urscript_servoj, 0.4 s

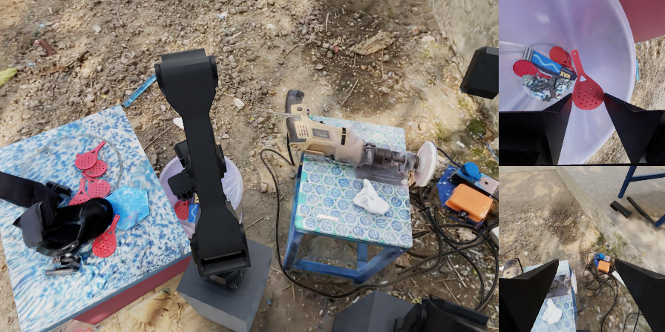R joints 1 70 73 -44 1 -1, 351 -168 278, 76 0 -65, 1 -100 2, 86. L joints 35 133 28 42 -12 -106, 229 372 -156, 25 43 -87, 53 69 49, 46. Camera -131 70 639, 48 19 -86, 38 -93 0
servoj([0.0208, 1.2133, 1.2731, -0.7670, 0.0185, -0.0160]) # right
rq_move(0) # right
servoj([0.6078, 2.3289, 0.4914, 0.7362, -0.2142, -1.8475]) # left
rq_move(119) # left

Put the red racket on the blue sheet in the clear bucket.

servoj([0.6068, 2.5142, 0.5125, 0.9753, -0.2354, -1.8346]) # left
rq_move(134) # left
